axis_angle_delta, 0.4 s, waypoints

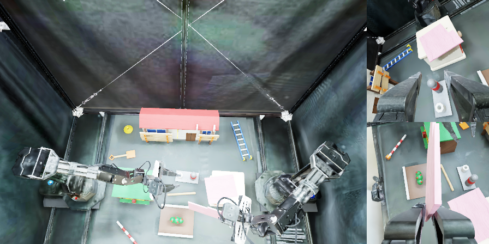R -142 -149 302, 16 61 -78, 96 -27 -1, 3. L 3 12 226, 3 -92 -38, -88 16 -45, 32. Camera -216 4 1238, 43 -1 -90, 2 -100 2

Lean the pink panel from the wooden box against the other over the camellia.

right position: -0.2 -0.1 0.3; rotation: 0.08 0.46 -0.88 0.4; gripper: 0.0
left position: -1.0 -3.9 -4.9; rotation: -0.10 -0.95 0.29 22.8; gripper: 3.2
